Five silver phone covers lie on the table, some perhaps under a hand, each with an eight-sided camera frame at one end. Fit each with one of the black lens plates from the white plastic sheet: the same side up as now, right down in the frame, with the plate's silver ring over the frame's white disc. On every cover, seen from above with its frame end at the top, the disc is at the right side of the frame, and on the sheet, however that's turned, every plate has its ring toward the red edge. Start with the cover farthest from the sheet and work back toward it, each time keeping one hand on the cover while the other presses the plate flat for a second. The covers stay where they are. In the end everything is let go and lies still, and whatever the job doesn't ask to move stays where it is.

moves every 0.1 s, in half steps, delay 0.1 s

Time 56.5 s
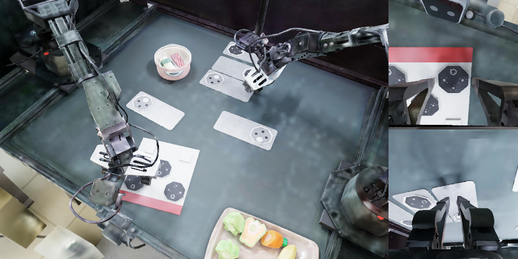C553 R538665413466588533430499429010 L463669336502600500597498476057

hold
hold
hold
L500500500498500500484
L500500500498500500484
L500498500500500500491
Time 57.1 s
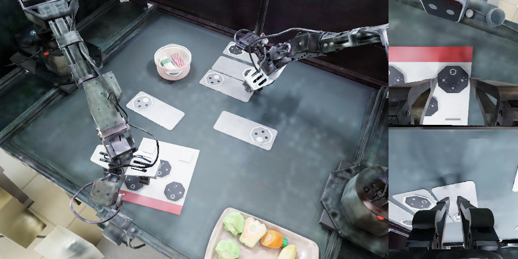C553 R538665413466588533430499429010 L463670336502600500597498476048

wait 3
L500498498498500500506
hold
L502482498
L503468496
L503454496498488500500
L507440493496476497500
L507444493496464497500
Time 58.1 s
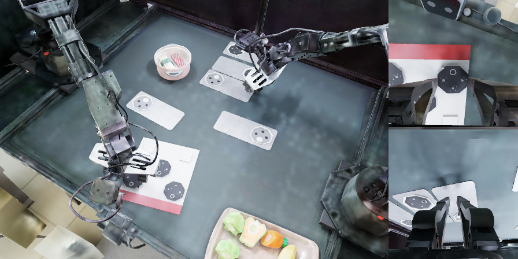C553 R538665413466588533430499429010 L462667337500600502598500481045

L509452493495458495500
L510466499495456495500
L515474506495456495500
L525480524496456497500
L535482541496454497500
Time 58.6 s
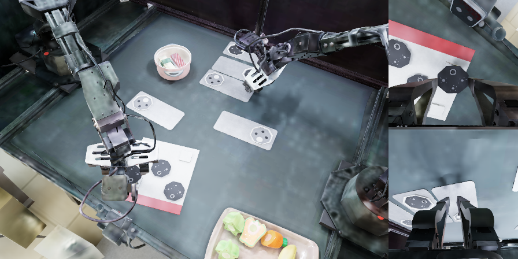C553 R538665413466588533430499429010 L462662337501600502599499512045

L544486561496450497500
L549486570496450497500
L550488574498452498500
L548490574498452498500
L546490573498452498500
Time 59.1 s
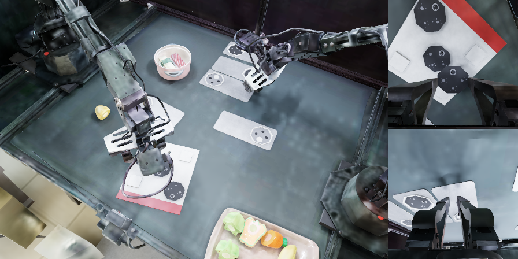C553 R538665413466588533430499429010 L469661350500600502588499547045

L546490573499452496500
L546492575498452498500
L546492575498454498500
L548492576498454498500
L548492576499452496500
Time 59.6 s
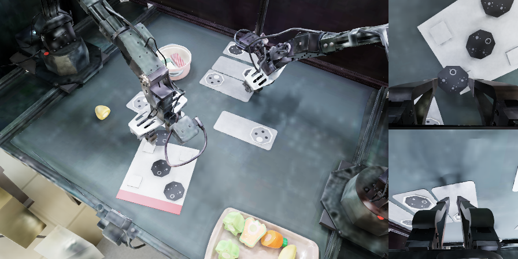C553 R538665413466588533430499429010 L477661363500600502568499573045

L544494575498452498500
L544492575498452498500
L544492575498452498500
L544492577501452496500
L544494577501452496500
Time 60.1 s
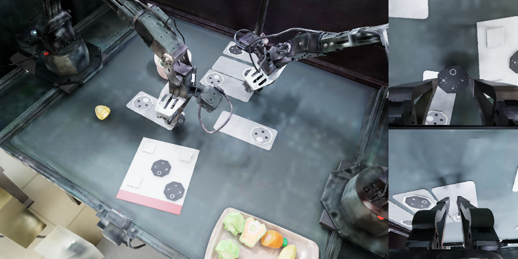C553 R538665413466588533430499429010 L486661380499600502534499594045

L544494577500454498500
R515484494 L544494577500454498500
R528468486 L544494577500452498500
R548454477 L541494568498458498500
R559446472 L538496560498462498500
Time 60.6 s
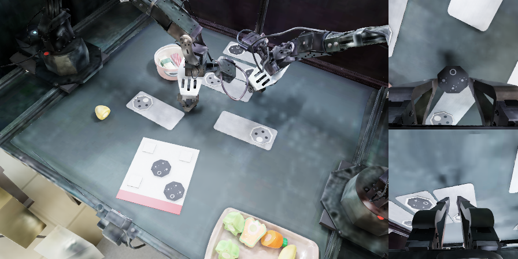C553 R540663411466588532430499429010 L493660394499600502499498600045

R563450467 L537496552501466496500
R559454468 L540496558501462496500
R557458468 L543500569502458498500
R540472477 L548502577502454500500
R522484487 L549502582500452498500
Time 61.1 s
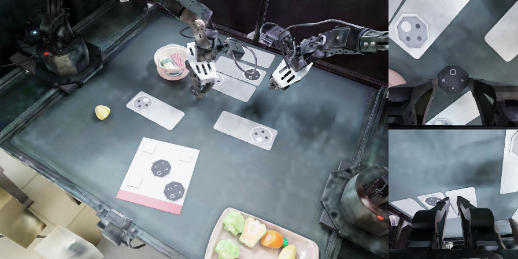C553 R553654405466588533430500429010 L500659406500600501470499595045

R498500500 L547504579500452498500
R483510508 L544506577500452498500
R458522522 L538508562500458500500
R439526532 L531510551502464500500
R430522536 L525514540502468500500
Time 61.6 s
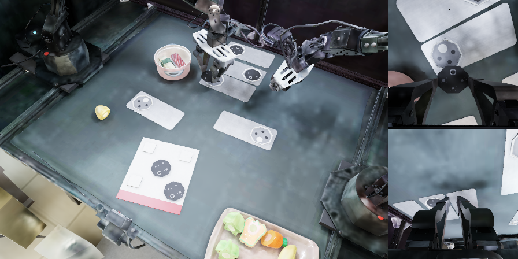C553 R552656406466588533429499429010 L508660420499600500439499579045

R454512528 L518508527502480498500
R462512525 L515512522502482498500
R466514523 L515514522502480498500
R462514523 L513516522502478498500
R465510519 L513512522502482498500
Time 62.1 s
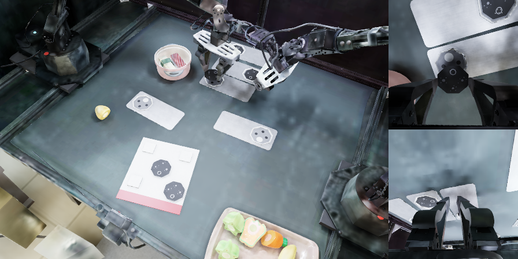C553 R543660410466588532429499429010 L511662423499600501426499568045

R469506518 L513512520500486498500
R478502515 L510510518500490498500
R482502512 L510510518502484498500
R484506510 L508512513502478500500
R484508510 L506516513502476500500
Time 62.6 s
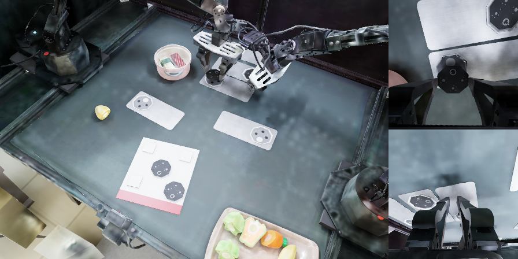C553 R540663412467589532430499429010 L512664424499600500419499559045

R485506508 L506514513502480500500
R487504508 L506512515502486498500
R487502506 L504512515502488500500
R489500505 L502510514502492500500
R489496505 L502510514
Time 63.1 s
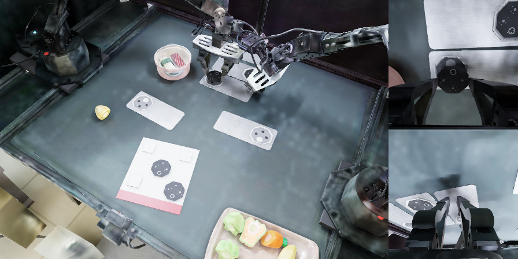C553 R539666413467588533429499430010 L513665424500600500413500549045

R491496505 L502510514
R491496505 L500510514
R491494505 L500508514
R491496505 L500508514
R493496503 L500506512
L499504506
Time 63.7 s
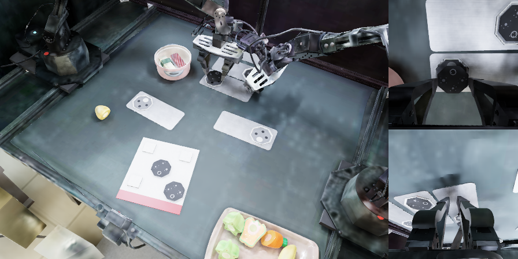C553 R538665413466588533429499429010 L513666425499600501412499548045

hold
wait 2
R500504500 L498504498
R500510500 L498508500
R500516498 L498510498
R500518498 L496510497
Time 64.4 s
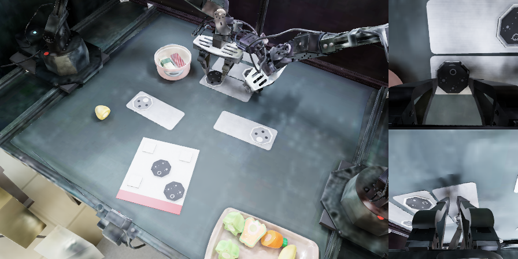C553 R538666413466588533430499429010 L513667426500600501412499548045

R501514496 L498508498
R501516494 L496506497
R503520494 L496506497
R503518492 L496504497
R505516493
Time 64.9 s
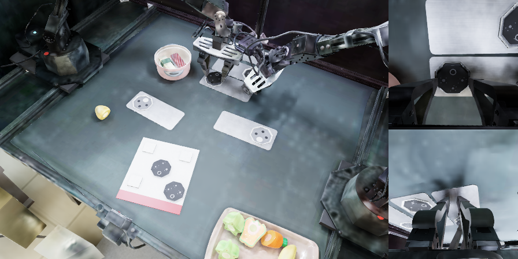C553 R537668414465587534430500429010 L513668426500600501412499548045

R505512491
R506510489
R505508491
R505508491
R505508491
R505508493
R505506493
R503506492
R505506493
R505508493
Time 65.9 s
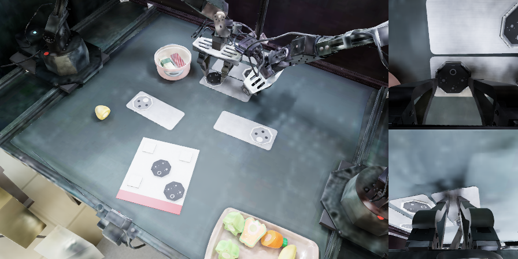C553 R537669414465587535429500429010 L513668426499600501412499548045

R505508493
R505506493
R505508493
R505508493
R505508493
R505508493 L500500500500500500514
R505508493 L500500500500500500508
R503506492
R505508493
R505508493
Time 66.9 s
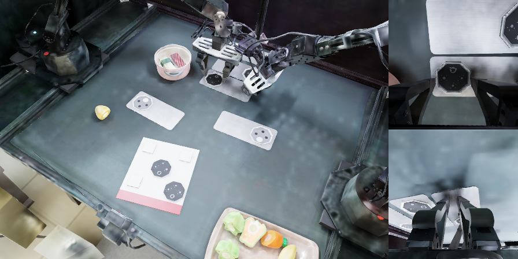C553 R537669414465587535429500429010 L513668426499600501412499548054

R505508493
R505508493
R503506492
R505508493 L500496500
R505508493
R505508493
R503506492
R503506492
R505508493
R505508493
R505508493
R505508493
R505508493 L500498500500500500461
R505508493 L500498500500500500461
R505508493 L500498500500500500475
R505508493 L502498500500500500494
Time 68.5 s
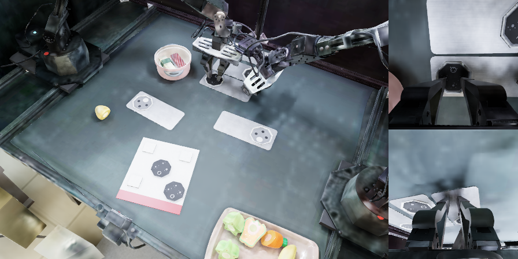C553 R537669414465587535429500429010 L512668426499600501412498547018

R505508493
R505508493
R505508493
R505508493 L504502501
R505508493 L504508499
R505508493 L502512498
R505508493 L500518498
R505508493 L498518500
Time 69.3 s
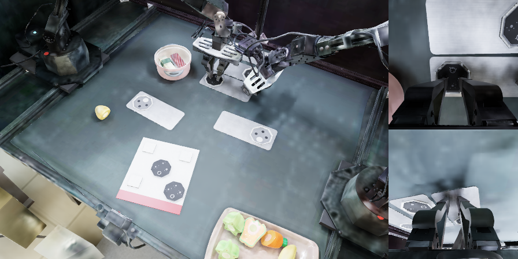C553 R537669414465587535429500429010 L513668426499600501412499547015

R505508493 L494516499
R503506492 L494514499
R503506492 L494514499
R505508493 L494514499
R505508493 L494514499
R503506492 L494514499
R503506492 L494510499
R503506492 L494510499
R503506492 L494510499
R505508493 L494510499
R505508493 L494510499
R505508493 L494510499
R505508493 L494510499
R505508493 L494510499
R503506492 L494510499
R505508493 L494510499
R505508493 L494510499
R503506492 L494510499
R500492498498500498540 L500496500500500502494
R498476502498500498540 L504480499500502502494
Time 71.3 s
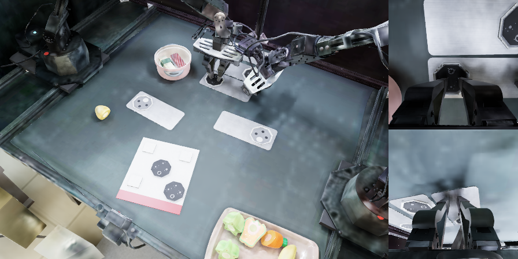C553 R537669414465587535429500429016 L513669426500600501412500547015

R492460489498500498535 L504462499502510498500
R480444483502498500516 L506448499505520495500
R466442467506498503506 L508446497508530489500
R459454450 L510444497508534485500
R464468444 L508454497506528485500
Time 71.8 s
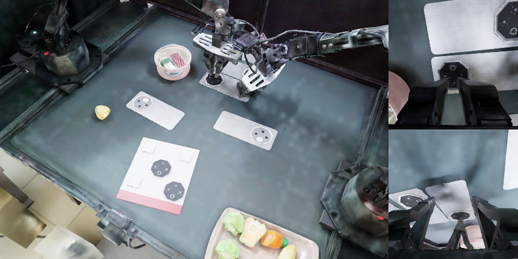C553 R535663409467589533429499430057 L512665426500600504418498557009

R464478440500502498500 L501468496506526487500
R464484438498510498500 L499476492506526487500
R461490432499512496500 L499480490506526487500
R467490445501506496500 L499482492503520490500
R467490447499510494500 L500480484503522490500
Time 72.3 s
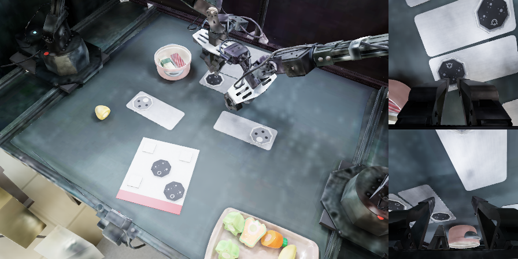C553 R527661396470590532424498435057 L512662425508599507429500571009

R465488445497516495500 L499482478504524488500
R459488436495518493500 L498482469504526486500
R460484454499510496500 L500482474504520488500
R460484456498514498500 L500482472504522488500
R458488452496518497500 L499482467502524488500
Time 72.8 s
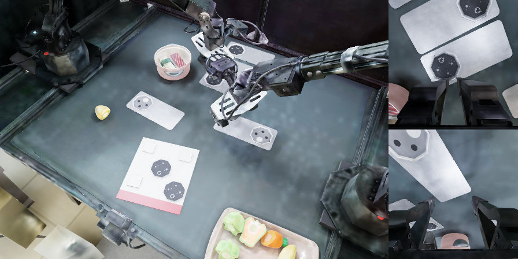C553 R520661381479593530418500443057 L511662421514599508441502581009

R452490441495520495500 L497482461502528486500
R458492452497512495500 L498482469502522488500
R460494454496514497500 L498484469501522490500
R457494449494520497500 L499484467502522488500
R450492440492522497500 L499484462502526486500
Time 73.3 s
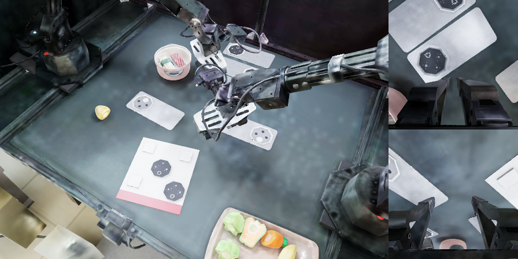C553 R512661369487595528409500458057 L510662414522597507456504590009

R458492452494514497500 L499482467502522488500
R461494450494514499500 L499482467501522490500
R457494447494520499500 L499482467500522488500
R450492436492522499500 L499482462500526486500
R459492450494514499500 L499484467500520488500
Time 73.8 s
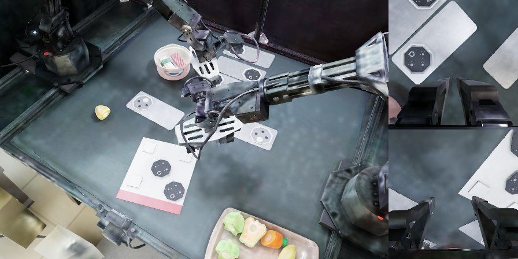C553 R505661358493597524404500471057 L509661408528596504470505595009

R459492450494516499500 L499484465500522488500
R455492445492520501500 L499484465498524488500
R449492434490522501500 L498482457498528486500
R460492452494514501500 L499482467497520490500
R465496459494516501500 L497484467497522490500
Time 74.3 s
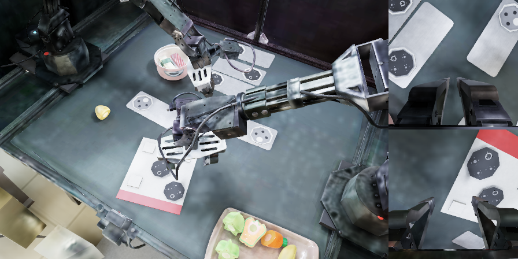C553 R496661343498598517401501486057 L508661400535594498488506599009

R465498463494520501500 L499484467498524488500
R465500461492520501500 L499484465496524487500
R472498468494514501500 L500484472497518490500
R477498477494516501500 L499486478497518490500
R478500483493518503500 L499484480495518489500
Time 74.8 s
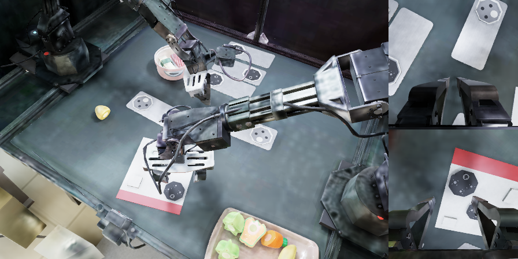C553 R491663334501599511400501499057 L508661394539591492504508600009

R480500483493518503500 L499484482495518489500
R482500485493514503500 L500484484495514491500
R484498488495512503500 L502484486497512492500
R487500492493518503500 L502484486497510493500
R487502494489526505500 L500486484497510493500
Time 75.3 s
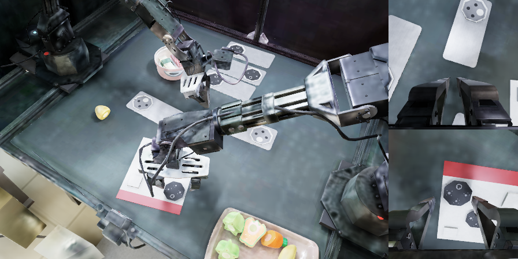C553 R489665331502600506401501512057 L507661392542590486515509598009

R488500498491520505500 L500486486497506493500
R489498505495514503500 L501486490499504496500
R492498511497510504500 L503484494
R492496511500508502500 L503484496
R492492511 L505484497
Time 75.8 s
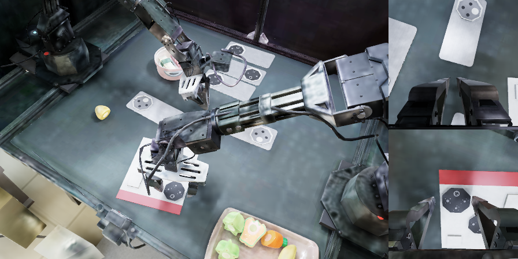C553 R487666328501600500403501522057 L507661390542589484518509598009

R497494510 L505484495
R495492509 L505486497
R495492509 L502492498
R495492509 L502494498
R495494507
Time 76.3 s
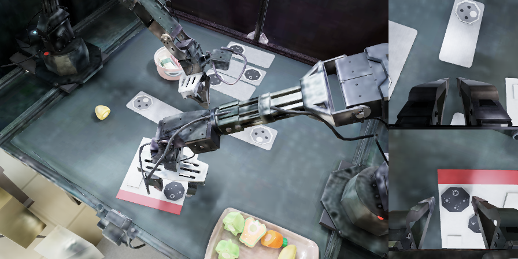C553 R487666329501600500403501524057 L507659390543589484519509598009

R497496504
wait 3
R500504500
R498508500
R500514500
R500518500
R500518500
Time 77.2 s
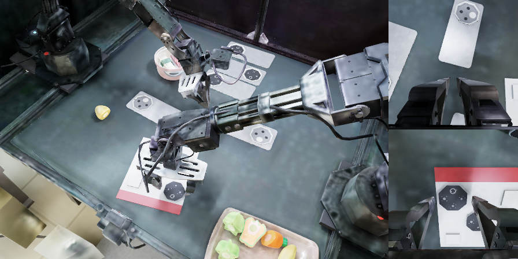C553 R486667330500600501403500524057 L507659390544588483519509598009

R502516498
R504512499
R504510499
R506510499
R504510499
R506508499
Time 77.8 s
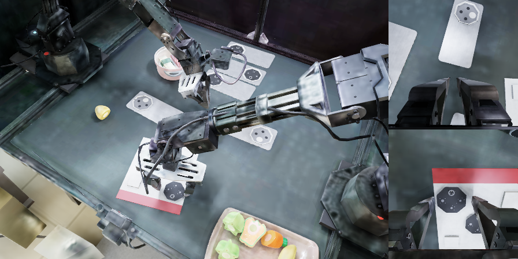C553 R486668330499600501403499524057 L507659390544588483519509598009

R504506499
R504504499
hold
hold
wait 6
R502500500500500502484
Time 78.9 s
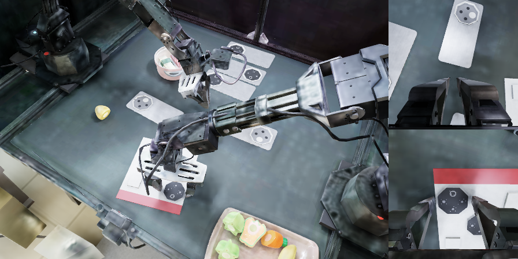C553 R486669330500600501403500524057 L507659390544588483519509598009

R500500502500500502484
R498498500500500502490
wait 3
R500496500500500500506
hold
R498484500
R496470501
